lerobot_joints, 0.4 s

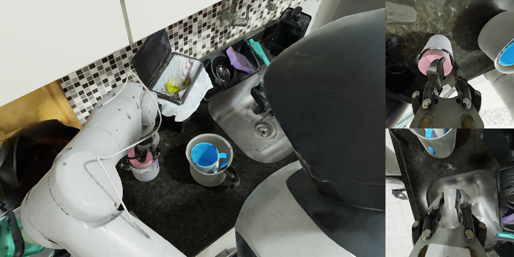R joints 28 -8 -25 -120 -7 -41 48, 338 -208 283, 10 56 -82, 99 -17 0, 27. L joints 137 70 -130 -91 -41 -3 -57, 425 133 271, -3 -4 -100, -71 -70 5, 16. Camera 22 272 1107, 42 -30 -86, -58 -81 0
{"right_j1.pos": 28.4, "right_j2.pos": -8.5, "right_j3.pos": -25.2, "right_j4.pos": -120.3, "right_j5.pos": -6.6, "right_j6.pos": -40.7, "right_j7.pos": 48.1, "right_grip.pos": 22, "left_j1.pos": 136.6, "left_j2.pos": 70.1, "left_j3.pos": -130.0, "left_j4.pos": -91.1, "left_j5.pos": -41.0, "left_j6.pos": -2.7, "left_j7.pos": -56.9, "left_grip.pos": 13}

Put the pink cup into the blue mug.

{"right_j1.pos": 28.4, "right_j2.pos": -8.5, "right_j3.pos": -25.2, "right_j4.pos": -120.3, "right_j5.pos": -6.6, "right_j6.pos": -40.7, "right_j7.pos": 48.1, "right_grip.pos": 22, "left_j1.pos": 130.4, "left_j2.pos": 68.7, "left_j3.pos": -132.0, "left_j4.pos": -90.4, "left_j5.pos": -44.2, "left_j6.pos": -4.3, "left_j7.pos": -64.1, "left_grip.pos": 0}
